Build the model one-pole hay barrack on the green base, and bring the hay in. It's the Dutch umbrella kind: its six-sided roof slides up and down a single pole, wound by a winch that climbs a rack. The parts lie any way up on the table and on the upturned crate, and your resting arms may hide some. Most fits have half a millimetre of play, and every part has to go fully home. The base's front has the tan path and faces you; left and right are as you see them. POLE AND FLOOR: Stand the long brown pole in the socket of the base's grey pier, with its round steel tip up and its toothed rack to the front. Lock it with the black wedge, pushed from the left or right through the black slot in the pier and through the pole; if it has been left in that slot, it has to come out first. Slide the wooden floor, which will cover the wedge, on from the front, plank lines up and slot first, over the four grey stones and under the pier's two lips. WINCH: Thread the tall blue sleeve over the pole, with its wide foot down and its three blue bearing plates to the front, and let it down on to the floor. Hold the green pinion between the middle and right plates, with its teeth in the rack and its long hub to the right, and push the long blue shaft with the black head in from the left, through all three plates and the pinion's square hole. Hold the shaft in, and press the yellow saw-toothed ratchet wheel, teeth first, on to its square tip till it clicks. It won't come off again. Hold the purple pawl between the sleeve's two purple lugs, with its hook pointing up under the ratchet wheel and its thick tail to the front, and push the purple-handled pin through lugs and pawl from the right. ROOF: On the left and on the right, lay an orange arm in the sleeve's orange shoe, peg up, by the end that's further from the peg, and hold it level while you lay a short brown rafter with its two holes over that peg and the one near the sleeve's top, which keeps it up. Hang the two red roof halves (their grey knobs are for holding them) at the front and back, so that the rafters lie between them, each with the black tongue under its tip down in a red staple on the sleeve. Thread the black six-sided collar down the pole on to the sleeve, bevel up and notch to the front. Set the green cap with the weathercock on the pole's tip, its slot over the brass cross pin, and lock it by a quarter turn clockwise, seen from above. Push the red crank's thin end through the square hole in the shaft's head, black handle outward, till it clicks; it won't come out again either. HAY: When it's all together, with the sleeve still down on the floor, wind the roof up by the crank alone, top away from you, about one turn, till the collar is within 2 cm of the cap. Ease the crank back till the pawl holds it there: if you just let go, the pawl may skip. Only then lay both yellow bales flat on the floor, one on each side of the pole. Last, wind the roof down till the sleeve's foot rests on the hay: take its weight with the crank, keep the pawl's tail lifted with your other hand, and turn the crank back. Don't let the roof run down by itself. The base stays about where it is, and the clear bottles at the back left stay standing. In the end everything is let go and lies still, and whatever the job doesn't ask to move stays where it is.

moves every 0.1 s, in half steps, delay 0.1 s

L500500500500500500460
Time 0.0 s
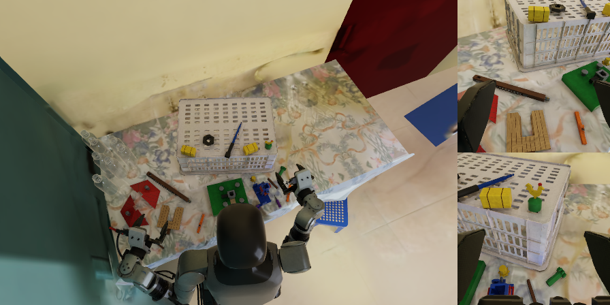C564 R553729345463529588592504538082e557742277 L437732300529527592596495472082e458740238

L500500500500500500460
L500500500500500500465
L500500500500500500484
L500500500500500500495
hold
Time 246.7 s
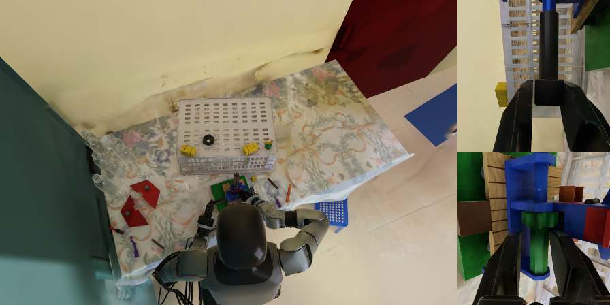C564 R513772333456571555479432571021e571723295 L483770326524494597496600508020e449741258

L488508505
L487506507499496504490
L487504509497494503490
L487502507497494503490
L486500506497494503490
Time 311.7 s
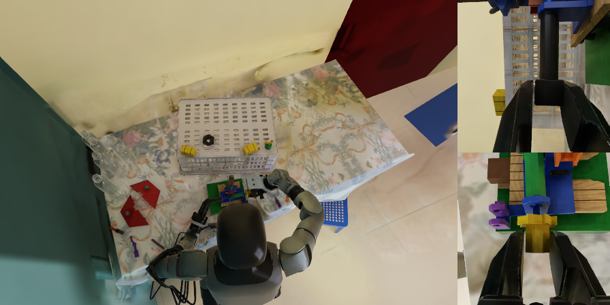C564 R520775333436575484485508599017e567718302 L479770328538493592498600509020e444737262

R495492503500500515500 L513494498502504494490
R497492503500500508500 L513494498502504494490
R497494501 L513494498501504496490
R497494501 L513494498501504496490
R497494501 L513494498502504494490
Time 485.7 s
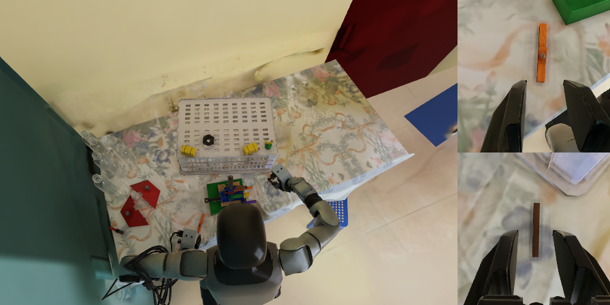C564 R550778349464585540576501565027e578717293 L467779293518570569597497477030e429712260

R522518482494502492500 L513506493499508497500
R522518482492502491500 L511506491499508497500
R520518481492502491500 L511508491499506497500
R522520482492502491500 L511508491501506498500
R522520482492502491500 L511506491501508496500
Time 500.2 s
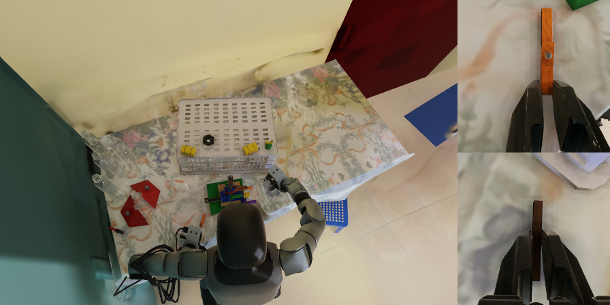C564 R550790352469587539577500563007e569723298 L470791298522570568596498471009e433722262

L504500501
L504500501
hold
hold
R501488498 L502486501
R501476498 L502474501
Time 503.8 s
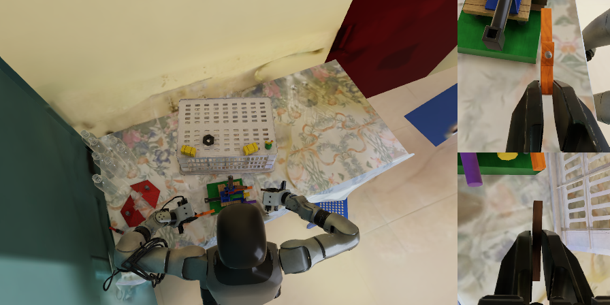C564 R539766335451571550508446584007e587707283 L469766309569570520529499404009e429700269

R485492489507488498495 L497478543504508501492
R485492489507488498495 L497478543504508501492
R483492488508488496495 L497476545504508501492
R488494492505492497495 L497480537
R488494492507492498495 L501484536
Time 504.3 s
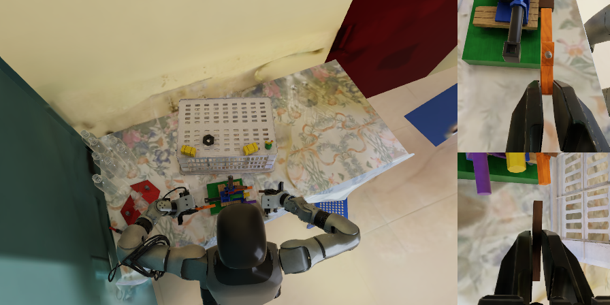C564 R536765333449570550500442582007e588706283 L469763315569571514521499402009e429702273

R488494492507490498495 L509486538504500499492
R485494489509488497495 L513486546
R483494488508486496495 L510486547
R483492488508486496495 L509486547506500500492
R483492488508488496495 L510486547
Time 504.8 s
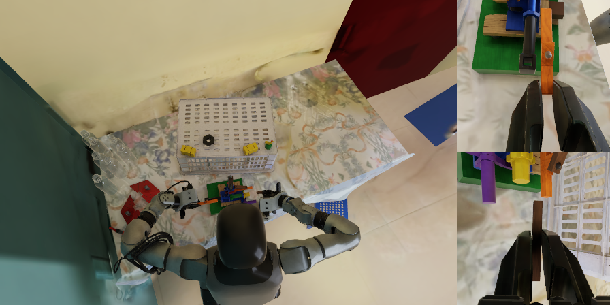C564 R534763332447569550492438578007e588706283 L472763321569571512519498402009e431705277

R485496487507490498495 L506486542
R481494486509486497495 L508490540
R476490484512482495495 L513492540
R470490480514478494495 L518492543
R476492482512482495495 L511490539506498500492
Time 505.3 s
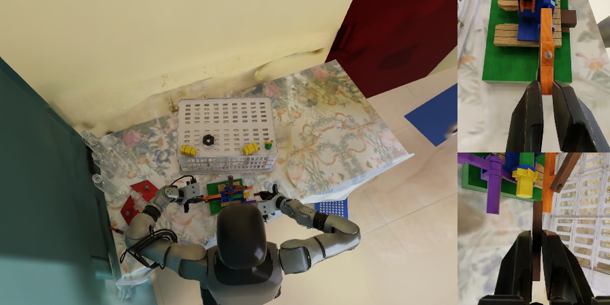C564 R530761330444567549482432571007e588706283 L476764326570571512519498402009e432707281

R474492482512480495495 L505488531506498500492
R469490480514478496495 L499486523506498500492
R465490479516476495495 L500484519507498498492
R472492481512482495495 L502482520507498498492
R472494483512482495495 L502482520507498498492
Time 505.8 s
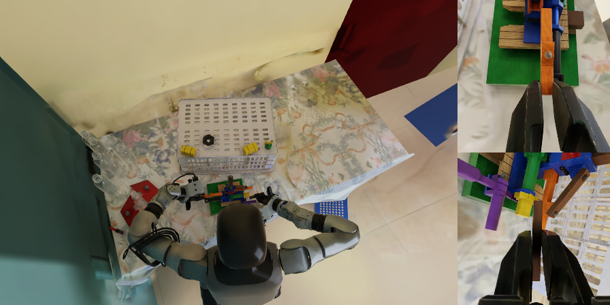C564 R526760327441565548469427561007e587706284 L476765328569572511519498402009e433709283

R468492482513480493495 L502482520507498498492
R465492479516478495495 L502482520507498498492
R474494482512484495495 L502482520507498498492
R472494483512484495495 L502482520507498498492
R467492484514480494495 L502482520507498498492
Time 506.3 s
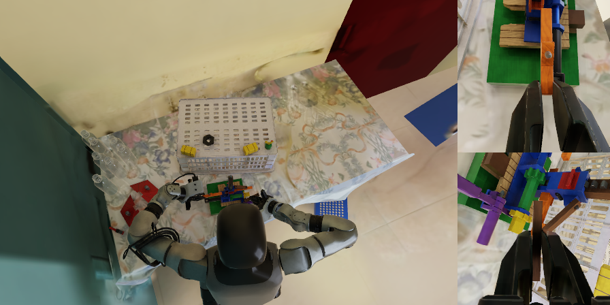C564 R521758325438563547459423549007e586708285 L476765328568572511519497402010e433708283

R464492482517478493495 L502482520508498496492
R474494483512484495495 L503482518508498496492
R473494485512486495495 L503482518508500496492
R473494487512486495495 L503482518507498498492
R471494487514484496495 L503484518507498498492
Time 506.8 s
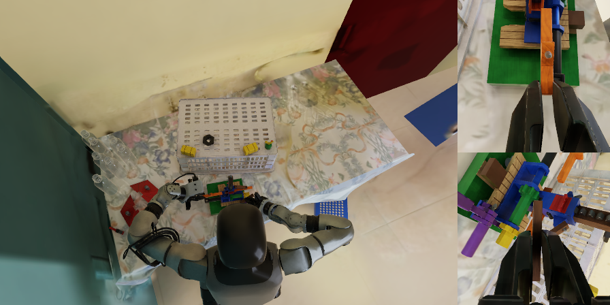C564 R515757323436562546449421535007e585710287 L476765328569572511519498402010e433708283

R474494488512486495495 L503484518507498498492
R476496488511488497495 L500482519507498498492
R476494488509488497495 L501482517507498498492
R478496489509490497495 L500482519507498498492
R480494492509490497495 L500482519507498498492
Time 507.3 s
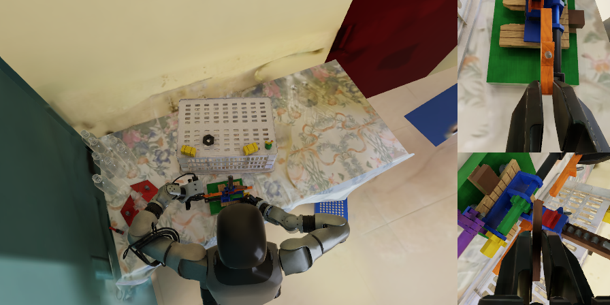C564 R511756322435561546443421524007e583713289 L476765328568572511519497402010e433708283

R480494490507490498495 L502482520507498498492
R481494492507492498495 L502482520508498496492
R482496490506492500495 L502482520508498496492
R482496490506492500495 L502482520508498496492
R483496493507492498495 L503484518507498498492
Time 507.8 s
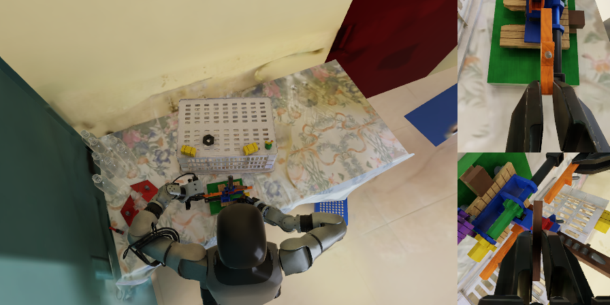C564 R509756322435560546440422517007e581714291 L476765328569572511519498402010e433708283

R485496493504494499495 L503484518507498498492
R485498493504494499495 L503484518507498498492
R485498493505494497495e494516498 L503484518507498498492
R483496495507494498495e492518498 L501484517507498498492
R483494495509494499495 L502486515505498497492
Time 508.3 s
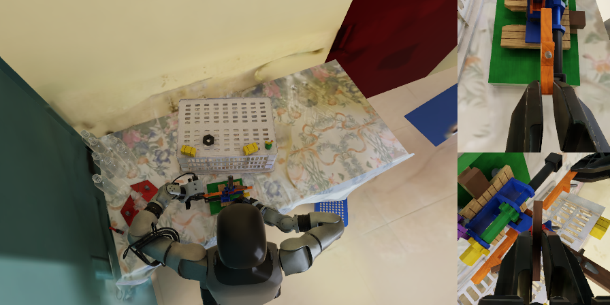C564 R506756321435560546438423512007e580716292 L476765328568572512519498402010e433708283

R484492497509494499495 L502486513505500497492
R485494495506494500495 L502486513505500497492
R489496495 L504486514507500498492
R492498493 L502486513505498497492
R492498491 L502488513505498497492
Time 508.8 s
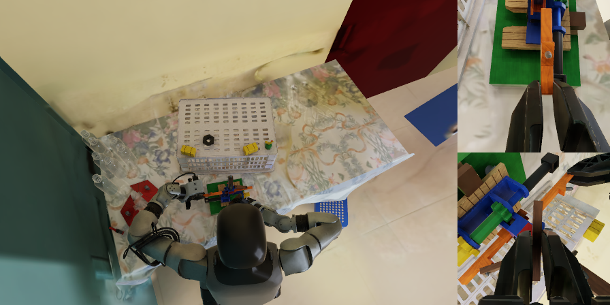C564 R505755322435559548436423508007e579717292 L476765328569572512519498402010e433708283

R492498491 L502488513
R492498491 L502488513505498497492
R492498491 L503488511
R492498493 L503486511
R495498494 L503488511
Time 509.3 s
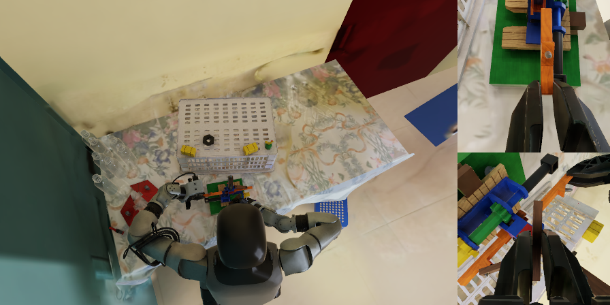C564 R504755322434559547437423507007e579717292 L476765328569572512519498402010e433708283

R497498495 L500488513
R497500495 L500488513
R497498495 L500488513
R497498495 L502488513
R497498495 L502488513
R497500497 L503488511
R497500497 L503486511
L503486511
L500488513
L500488513
L500488513
L503488511
L503488511
L503488511
L500488513
L500488513
L501490511
L501490509
L501490509
L501490509
L501490509
L501490509
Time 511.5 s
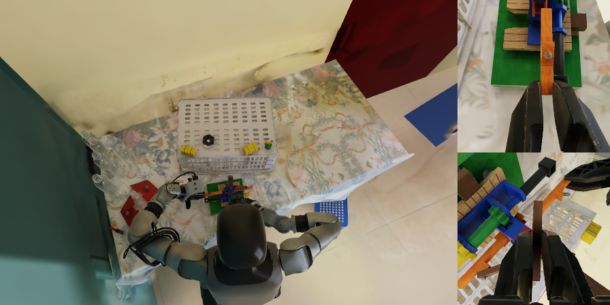C564 R504755321434558547437423507007e579718292 L476764329569571513519499402010e433708283

L502492507
L501496504
hold
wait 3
L505502504500504500492e505506506
L512512510499508497492e511516518
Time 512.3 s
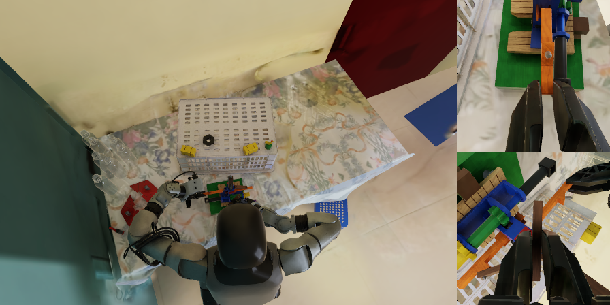C564 R504755321434558547437423507007e579718292 L476763330570570514520500402010e434709284

L514516510499510497492e514520521
L505514506499506502492e510512514
L496510499
L497506495
L499506497
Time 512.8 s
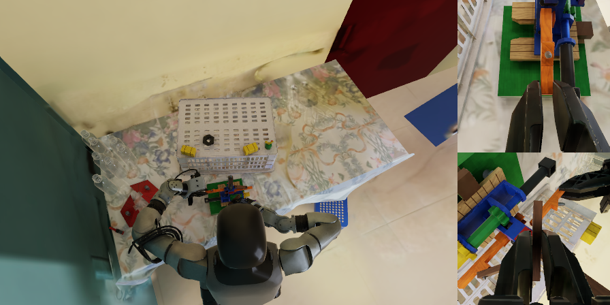C564 R504755321434558547437423507007e579718292 L478764332571569511516500401010e435711286

L499506496
L497506497
L499504496
L499504497
L499506496
L497506497
L499506496
L499506496
L499506496
L499506496
L499506496
L499504496
L499504496
L499506496
L497506497
L497506495e500502500
L498508493497504501492e502504501
L499510491e502504501
L498508493e502504501
L500508494
L498508493
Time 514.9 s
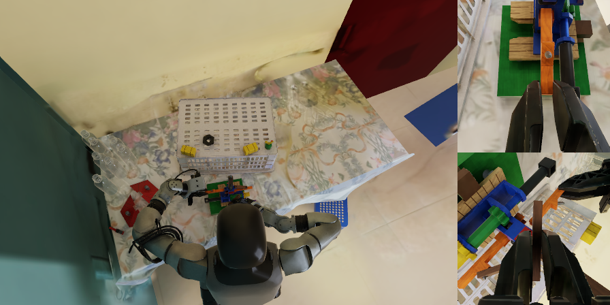C564 R504755321434558547437423507007e579718292 L478765332571569510515499401010e436711286

L500506494
L500506494
L497506495
L497506495
L497506495
L500506494
L497508495
L497506495
L497506495
L497506495
L497506497
L497506497
L499506496
L499506496
L499506496
L499506496
L500506494
L500506494
L499504496
L499504497
L499504496
L501504496
L501504496
L501508496
L503510497
L505512497
L507512498
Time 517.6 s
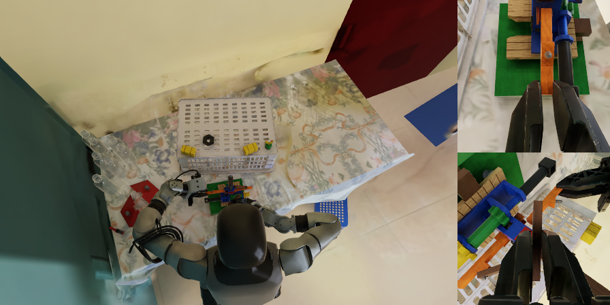C564 R504755321434558547437423507007e579718292 L479766331571569510514499401010e436712286

L505514497
L506514495
L506514495
L506514495
L504516495
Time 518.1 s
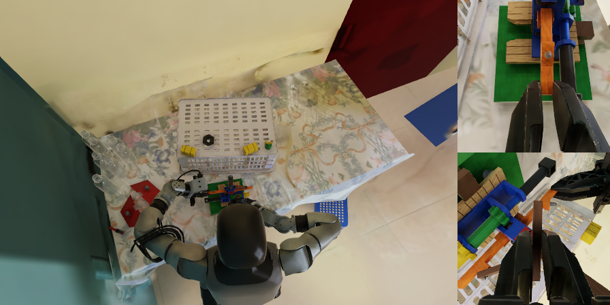C564 R504755321434558547437423507007e579718292 L481767332572569510514499401010e436713287

L504516495
L502514494
L502510494
L500508494
L500508494
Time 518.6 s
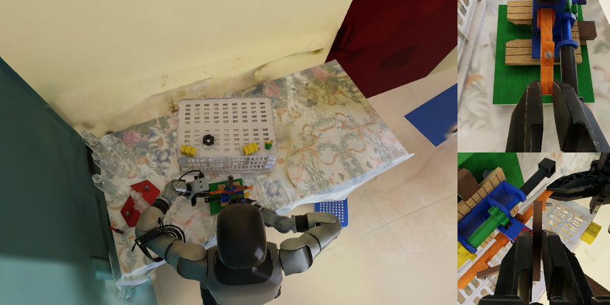C564 R504755321434558547437423507007e579718291 L481768332571569510515499401010e437713287

L497508495
L497508495
L500508494
L500508494
L500508494
L498508493
L500508494
L497508495
L497508495
L500508494
L500506494
R504498493498504506495 L500506494
R507498485496508513495 L500506494
R504484474506510523495 L500508494
R501472469517510526495 L497508495
R486468477533504516495 L497508495
R469468491542496507495 L500508494
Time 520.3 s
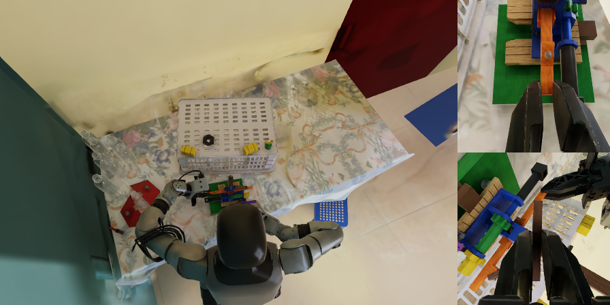C564 R504753315430547554448415506007e579723286 L481768332571569510515499401010e437713287

R457482510547496498495 L500506494
R455500524547500491495 L500506494
R452512540538510491495 L500508494
R457518550530518492495 L500508494
R469518545521518494495 L498508493
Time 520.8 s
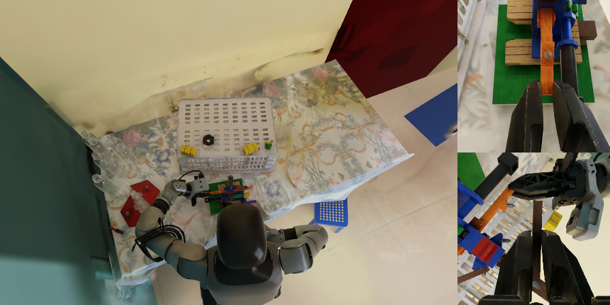C564 R492752320431530566446417482007e569732286 L481768332571569510515499401010e437713287

R482514545515522498495 L500508494
R488512538508522500495 L499508496
R489510534505520504495e457512510 L497506495
R496508526504516501495e471504514 L500506494
R497510518499514502495 L500506494
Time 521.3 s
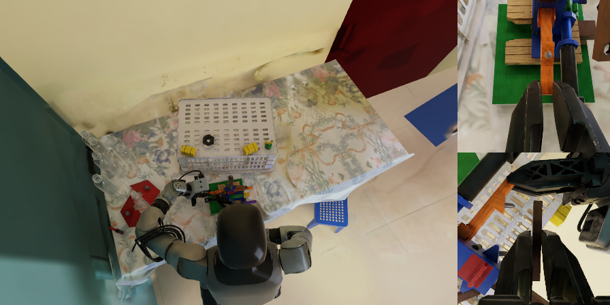C564 R489754328441525577444419483007e559738286 L481768332571569510515499401010e437713287

R496514511495514503495 L497506495
R496510513497514503495 L497506495
R500508515497512503495 L497506495
R502508515497512503495e479498512 L497508495
R500510515496514505495e474496515 L497506495
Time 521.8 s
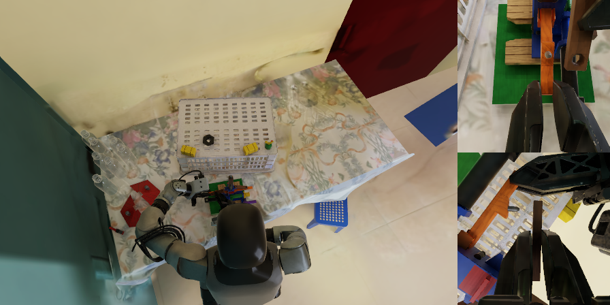C564 R488757331448525582444417490007e554739287 L481768332571570510515499401010e437713287

R498510508497510503495 L499506496
R501510503496506501495 L499506496
L499506496
L499504496
R497498497 L500506494
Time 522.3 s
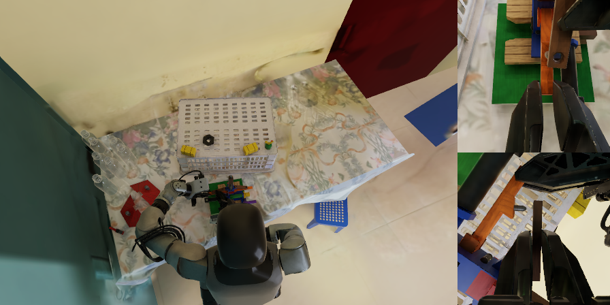C564 R488758332452526584445417494007e551739288 L481768332571570510515499401010e437713287

R497498497 L499506496
R497498497 L499504496
R496498499 L499504496
R496498499 L499504496
R496498499 L499504496
R496496499 L499504496
R496496499 L499504496
R497498497 L499504496
R497498497 L499504497
L499504497
R497500501500496500495e505498504 L499504497
R498504508500488500495e515490511 L499504497
R499504510499484502495e521488515 L499504497
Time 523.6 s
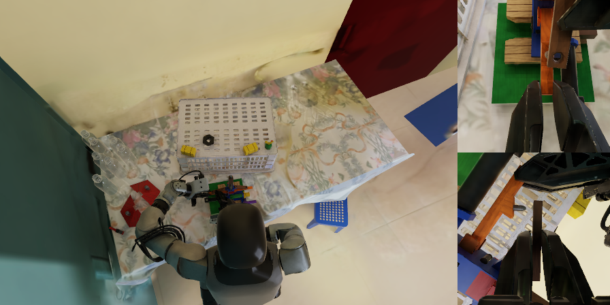C564 R488758333450526583445417493007e552738289 L481768332571570510515499401010e437713287

R498504506497488501495e515492511 L499504497
R496500501497494501495 L499504497
R497498501 L499504497
R499496504 L499504497
R501496504 L499504497
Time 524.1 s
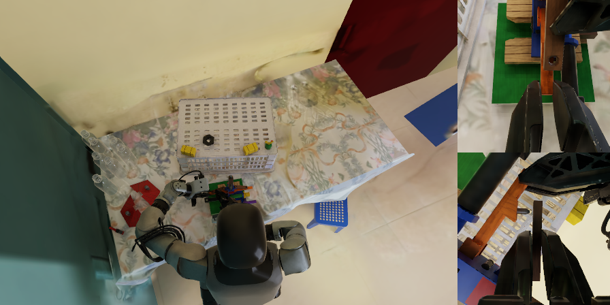C564 R488759333446527580446417491007e554737290 L481768332571570510515499401010e437713287

R501496503 L499504497
L499504497
L499504497
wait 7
R500502500 L501498498
L503494499
R502504501 L502496501
R502504501 L502494501
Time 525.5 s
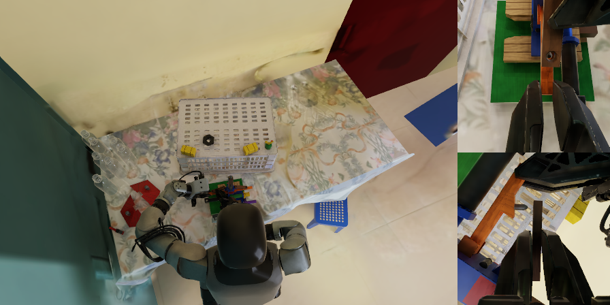C564 R488758334445526580446416491007e554737290 L481769332570570510515499401009e437714287

R504508501 L502494501
R506512502 L502494501
R508516500 L502494501
R508516500 L502494501
R508516500 L502494501
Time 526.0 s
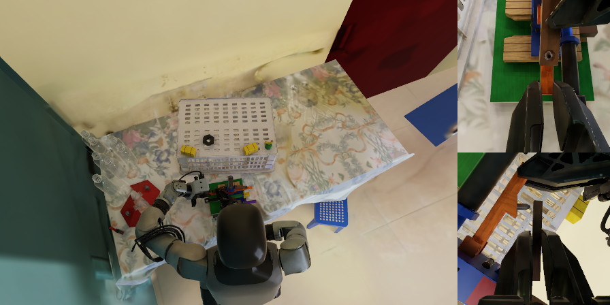C564 R488759334445525580446416490007e554737290 L481769332570571510515499401009e437713287

R508516500 L502494501
R510518501 L502496501
R512518502 L502496501
R510516501 L504496501
R508516500 L501496503
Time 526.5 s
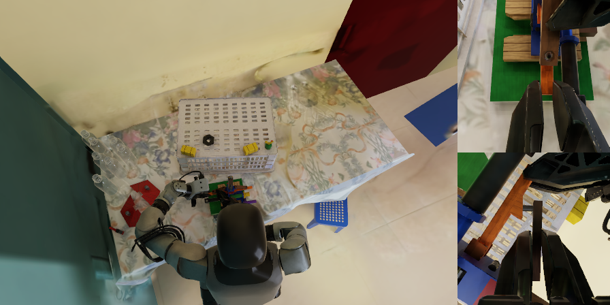C564 R488760334444524579447416488007e555737289 L481769332570571510515499401009e437713287

R508514500 L502496501
R510514501 L502496501
R510514501495502496495 L504496501
R508514500495502496495 L504496501
R508514500495502496495 L502496501
R508514500495502496495 L502496501
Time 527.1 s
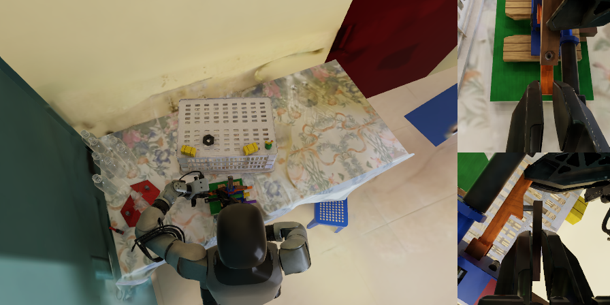C564 R488760334443524579448416488007e555737289 L481769332570571510515499401009e437713287

R508514500495502496495 L504496501
R508514500497504497495 L504496501
R508514500497504497495 L502496501
R510514503497504497495 L504496501
R510514501495504496495 L504496501
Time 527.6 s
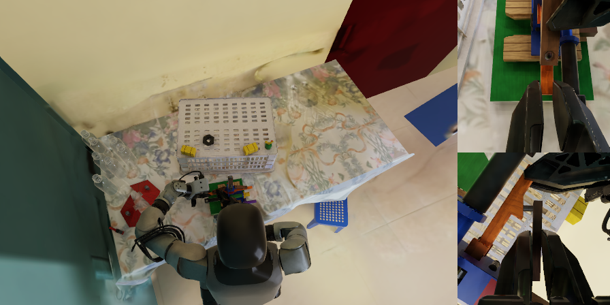C564 R488760334443524579448416488007e555737289 L481769332570571510516499401009e437713287

R510514501495504496495 L502496501
R508514500495504496495 L504496501
R507514498 L504494501
R507514498 L504494501
R509514497 L506492502
R511512497 L506492502
R511512497 L506492502
R511512499 L505492504
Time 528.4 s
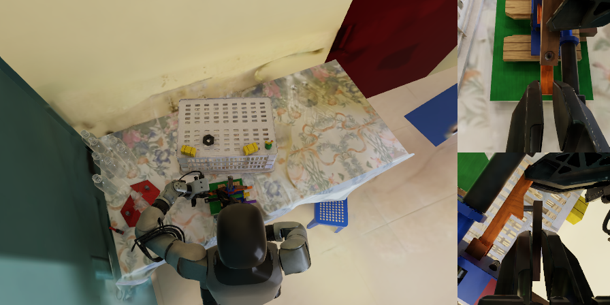C564 R489760334444524579448416489007e555737289 L481769331570571510516499401009e437713287

R510510501 L505490504
R510512501 L505490504
R510514503 L507490504
R507514504 L507492504
R505514504 L505492504
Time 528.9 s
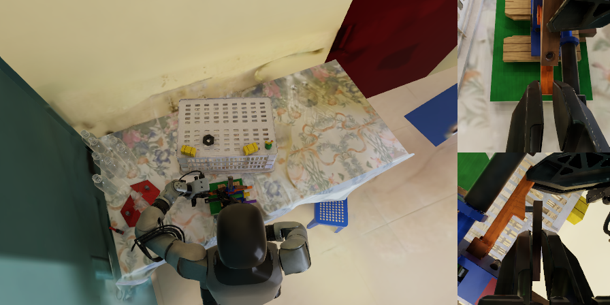C564 R489760334444525579447416489007e555737289 L481768332569571510515498401009e437713287

R504512499 L505492504
R506512500 L506492502
R508512500 L506492502
R510514501 L508492502
R510514501 L508494502
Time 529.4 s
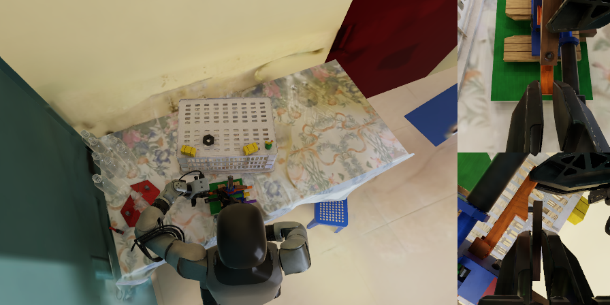C564 R489761334444525579447416489007e555737289 L481768332569571510516499401010e437713287

R509514499 L508494502
R509512499 L508494502
R508512500 L507494504
R506512500 L508494502
R506510500 L506494502
R506510500 L506494502
R506510500 L506494502
R506510500 L505494504
R506510500 L505494504
R506510500 L506494502
R506510500 L506494502
R504508499 L505494504
R503506499 L505494504
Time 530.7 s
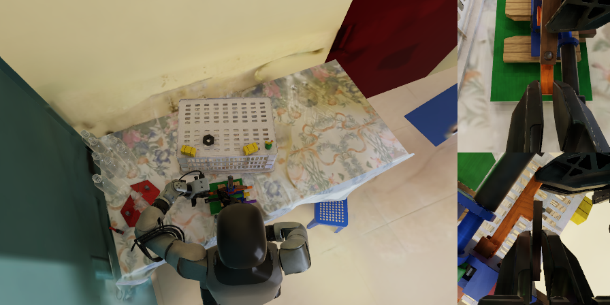C564 R490761334445525579447416490007e555737289 L481768332570571510516498401009e437713287

R503506499 L505494504
R503506499 L505494504
R503506499 L505494504
R503506499 L505494504
R503506499 L504494501
R503506499 L504496501
R503506499 L504496501
R503506499 L504496501
R503506499 L504496501
R501504498 L504496501
L504496501
L504496501
R501504498 L502496501
R501504498 L502496501
R501504498
R501504498
R501504498
R501504498 L502498501
R502506501500500500495
R502506501499500502495
R503506503
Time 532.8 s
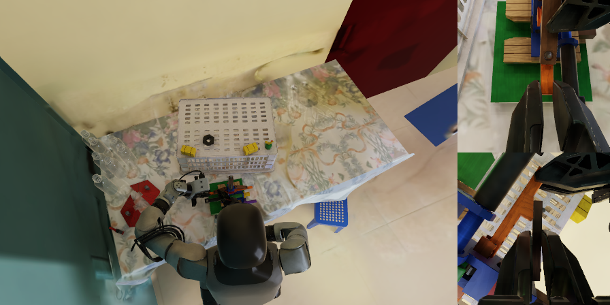C564 R490761334444524580447416488007e555737289 L481768332570571510516499401010e437713287

R503508503
R503508503
R505508504
R506508502
R504508501
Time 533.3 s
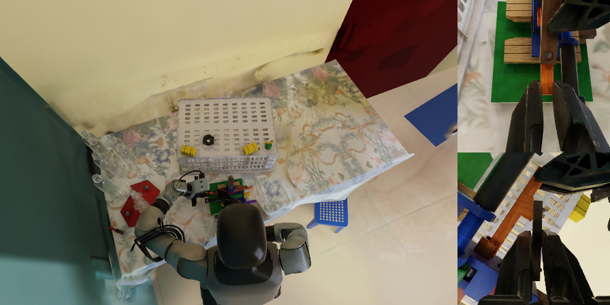C564 R490761334444523579449415488007e555738288 L481768332570571510516499401010e437713287

R503508503
R503508503
R504508501
R504506501
R504508501
R504508501
R504508501
R504506501
R504508501
R504508501
R504506501
R504508501
R504508501
R503506503 L500502500500500500519
R503506503 L500500500500500500519
R504506501 L492508504499496504513
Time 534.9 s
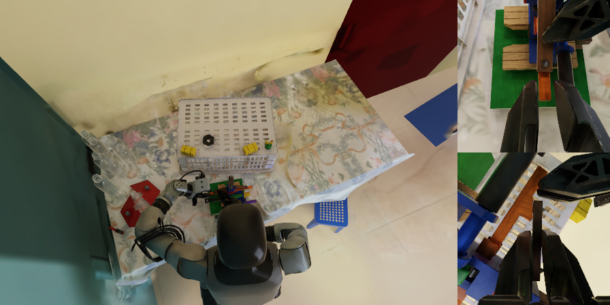C564 R490762334444523579448415488007e555738288 L485766331574567508511500401026e437713288

R504506501 L478518504497492510500
R504506501 L478518504497492510500
R503506503 L477518506497490510500
R504506501 L477518506497490510500
R504506501 L477518506497490510500
R504504501 L475518505497490510500
R504504501 L476518503496492511500
R504504501 L480516502497494510500
